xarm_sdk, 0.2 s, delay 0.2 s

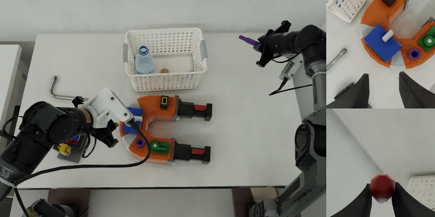R 500 -310 185, 55 22 -81, -76 54 -37, 21. L 230 136 229, 34 -28 -90, -77 -64 -9, 33. Camera 2 5 856, 39 -1 -92, -1 -100 1
right.set_servo_cartesian([499.7, -309.8, 184.7, -155.4, 27.4, -113.5])
right.set_gripper_position(207)
left.set_servo_cartesian([229.7, 135.8, 228.9, -174.0, -25.5, -52.9])
left.set_gripper_position(317)

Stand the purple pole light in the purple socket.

right.set_servo_cartesian([442.2, -218.0, 255.2, -143.3, 7.7, -86.8])
right.set_gripper_position(70)
left.set_servo_cartesian([227.3, 231.8, 234.9, -177.8, -38.4, -21.1])
left.set_gripper_position(325)
